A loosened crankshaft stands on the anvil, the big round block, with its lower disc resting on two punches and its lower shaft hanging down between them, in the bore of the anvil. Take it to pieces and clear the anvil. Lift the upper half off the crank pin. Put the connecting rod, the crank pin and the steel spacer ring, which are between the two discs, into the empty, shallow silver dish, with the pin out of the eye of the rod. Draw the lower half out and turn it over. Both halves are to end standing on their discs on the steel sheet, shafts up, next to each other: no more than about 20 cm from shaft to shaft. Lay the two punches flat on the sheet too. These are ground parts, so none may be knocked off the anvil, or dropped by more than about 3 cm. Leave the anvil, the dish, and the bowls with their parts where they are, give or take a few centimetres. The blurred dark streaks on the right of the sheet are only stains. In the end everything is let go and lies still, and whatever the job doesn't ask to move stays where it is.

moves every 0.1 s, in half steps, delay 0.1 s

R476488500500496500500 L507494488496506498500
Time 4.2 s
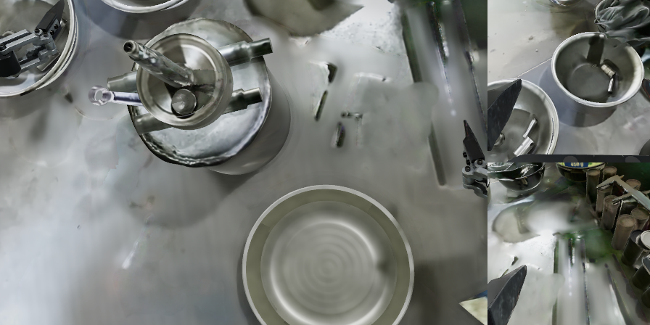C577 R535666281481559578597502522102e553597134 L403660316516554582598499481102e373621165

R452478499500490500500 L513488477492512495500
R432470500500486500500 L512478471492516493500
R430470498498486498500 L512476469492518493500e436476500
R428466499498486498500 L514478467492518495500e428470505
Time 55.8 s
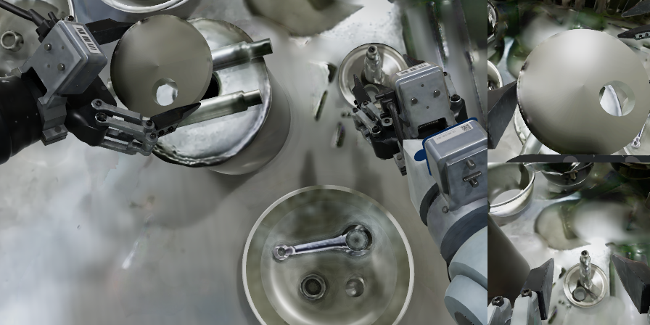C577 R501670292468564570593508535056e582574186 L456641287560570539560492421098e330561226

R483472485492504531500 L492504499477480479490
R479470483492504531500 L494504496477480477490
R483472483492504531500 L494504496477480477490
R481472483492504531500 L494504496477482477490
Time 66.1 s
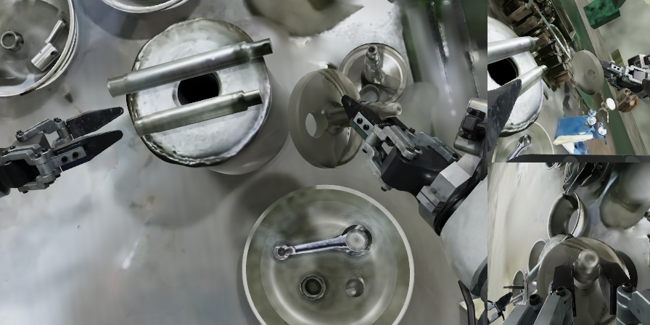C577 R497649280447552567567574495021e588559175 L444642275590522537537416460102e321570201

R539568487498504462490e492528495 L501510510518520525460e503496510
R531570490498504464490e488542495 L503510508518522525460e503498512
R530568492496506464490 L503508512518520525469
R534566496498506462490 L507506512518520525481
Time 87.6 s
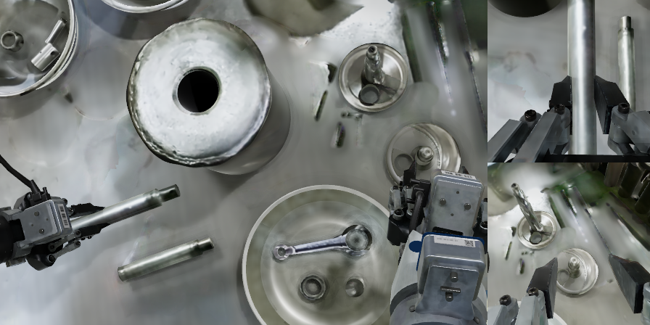C577 R518676266510577563599500485049e580580174 L414699251548586517532501405018e328559223

L495548490
L496540492e510530497
L500542496e512534497
L501544492
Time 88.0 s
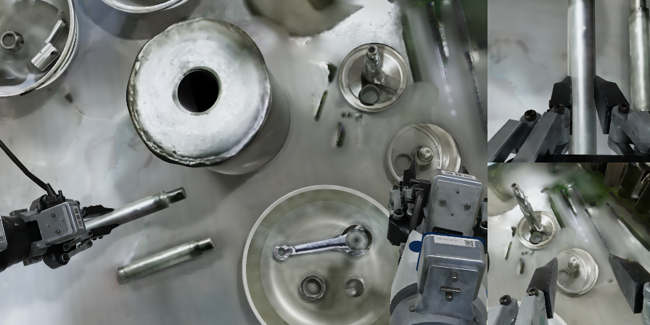C577 R518676266510577563599500485049e580580174 L413709251547587517532501405018e331566225

L499532490
L499526492
L502524494
L501522492
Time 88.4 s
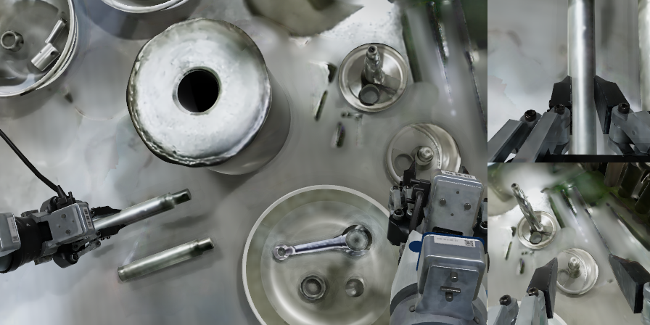C577 R518676266510577563599500485049e580580174 L413715251547587517532501405018e334571226

L501518492
L501518492
L502518494
L501516492
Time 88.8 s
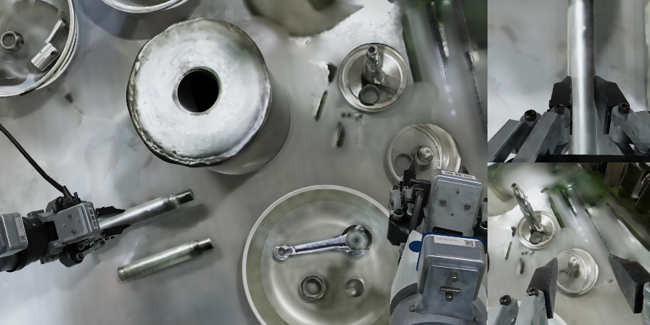C577 R518676266510577563599500485049e580580174 L413718251547587517532501405018e335573226

L501510492498500500525
L503508492498500498525
L501506492500502500521
L495508486498502502507
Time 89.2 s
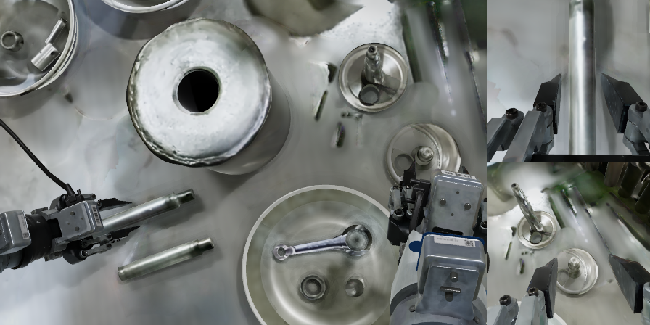C577 R518676266510577563599500485049e580580174 L414719252548586517533501405038e336574227

L495508484
L495508484
L497506488
L498504494
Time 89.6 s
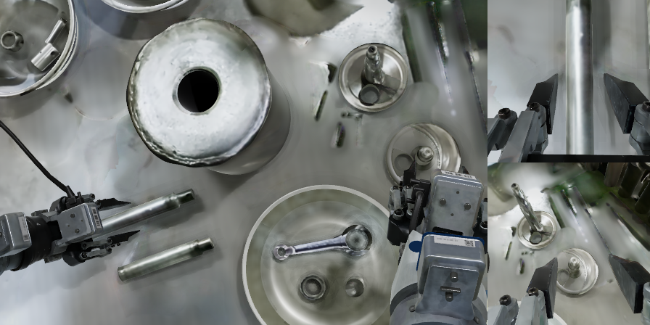C577 R518676266510577563599500485049e580580174 L414720250548586517532500405042e336574226

hold
hold
L498472498
L498444498
L490414503
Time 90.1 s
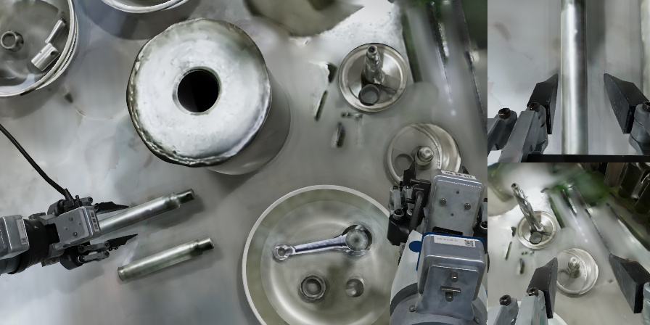C577 R518676266510577563599500485049e580580174 L413717249547587516532500405042e334572225

L482398503
L470394504
L468398504e442432434
L474416504e454450435
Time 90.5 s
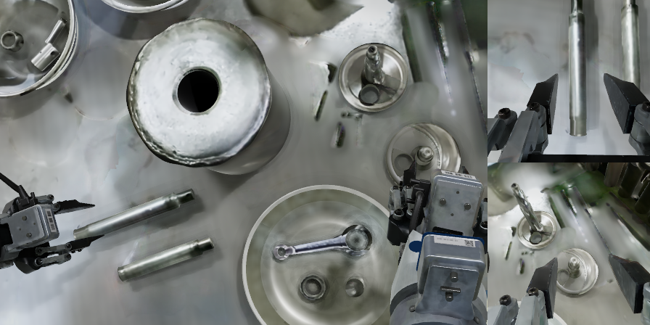C577 R518676266510577563599500485049e580580174 L407698249547587515532500405042e325559219

L482432507
L495460508
L498484506
L502494502
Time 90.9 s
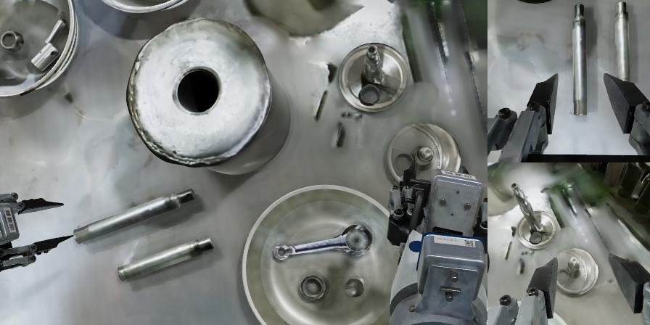C577 R518676266510577563599500485049e580580174 L404688250548587516532500405042e319551210

L500496504
L500498504
L500498504
hold
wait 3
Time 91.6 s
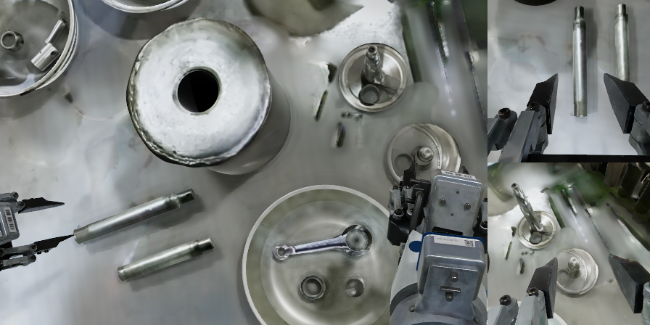C577 R518676266510577563599500485049e580580174 L404688250548586516532500405042e318551210

hold
hold
hold
hold
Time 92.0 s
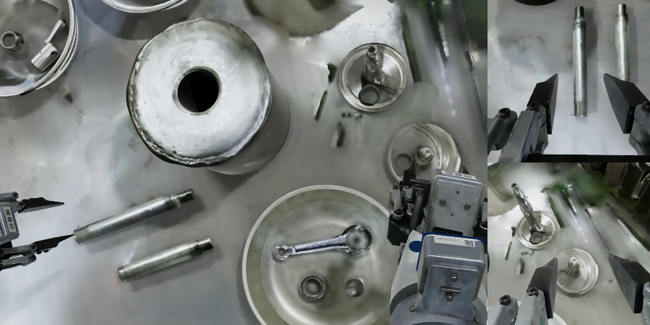C577 R518676266510577563599500485049e580580174 L404688250548586516532500405042e318551210

hold
hold
hold
hold
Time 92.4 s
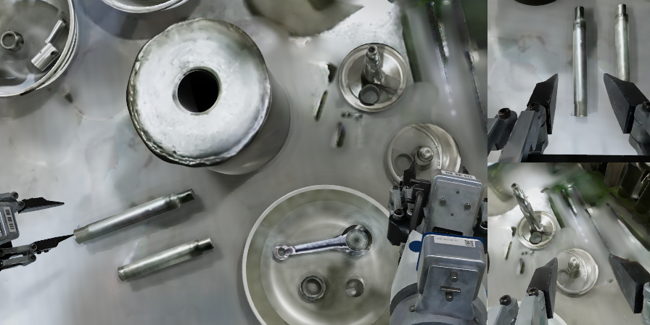C577 R518676266510577563599500485049e580580174 L404688250548586516532500405042e318551210

hold
hold
hold
hold
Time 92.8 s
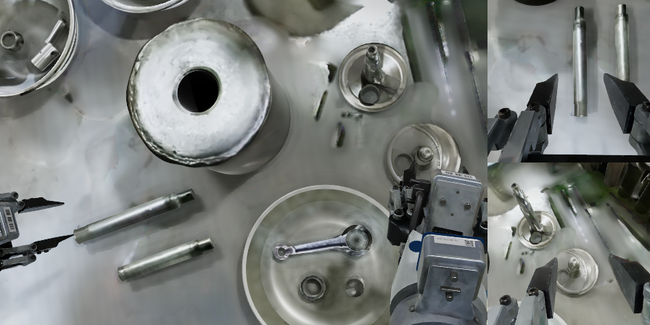C577 R518676266510577563599500485049e580580174 L404688250548586516532500405042e318551210

done
